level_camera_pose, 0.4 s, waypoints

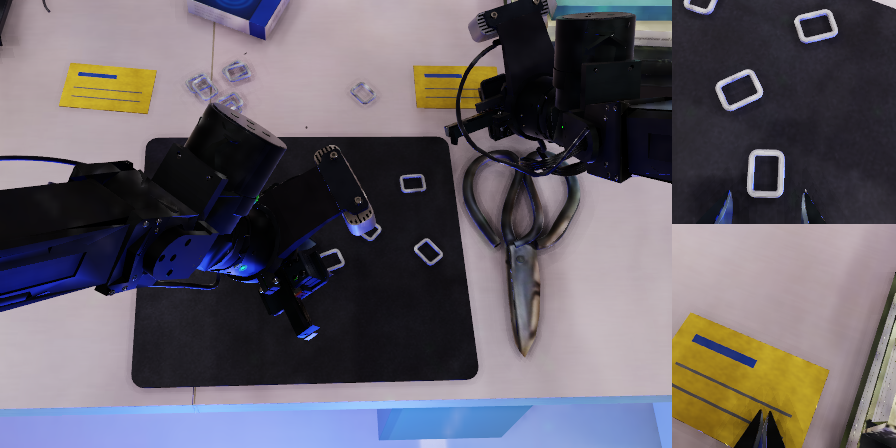R 192 691 512, -30 69 66, 91 0 42, 0. L 13 678 314, 55 80 24, 42 -2 -91, 31. Camera 703, 4 89 46, 100 -5 0
R548673378470569566591500542000 L503669328555580524542498409031

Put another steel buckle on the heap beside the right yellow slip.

R548675377471572563591501541000 L505669330556579525541499409031
